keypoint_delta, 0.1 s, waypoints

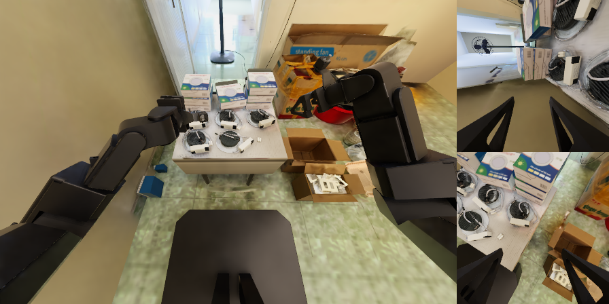R 265 303 363, -29 82 50, 87 0 49, 99. L -165 313 363, 0 41 91, 1 91 -41, 60. Base. Camera 463, 0 86 51, 100 0 0

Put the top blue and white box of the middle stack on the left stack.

R499500501501501498501503497 L501499501499506496497498501 B514499500
